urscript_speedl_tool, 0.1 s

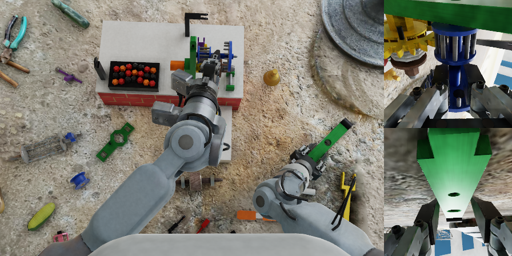R 359 1191 257, 57 62 54, -68 0 73, 37. L 58 919 420, 22 50 84, 2 -86 51, 13. Camera 1201, 0 97 26, 100 0 0

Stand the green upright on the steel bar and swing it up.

speedl(in_tool([0.000, 0.000, 0.000, 0.00, 0.00, 0.00]), a=5) # right
rq_move(255) # right
speedl(in_tool([0.000, 0.000, 0.000, 0.00, 0.00, 0.00]), a=5) # left
rq_move(255) # left
